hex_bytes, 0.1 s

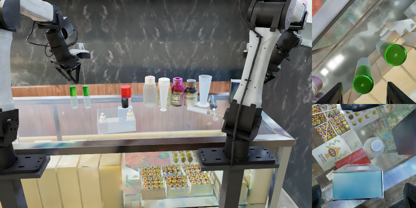R 370 274 869, -39 90 17, 40 1 91, 81. L -326 285 931, 17 96 21, 76 1 -65, 46. Camera 409, 0 39 92, 100 0 0

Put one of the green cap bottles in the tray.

8008008008008008002AE8008008007FA8057FD897
